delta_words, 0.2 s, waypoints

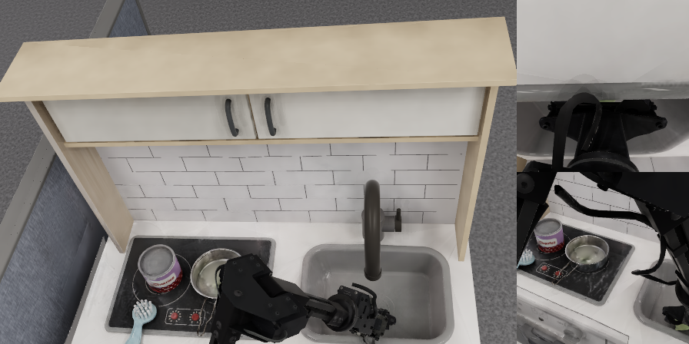R 30 941 459, 4 89 44, -99 -2 13, 50. Camera 902, -12 75 65, 99 16 0

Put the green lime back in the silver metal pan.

R down 7 away 5 tipright 1 open 1
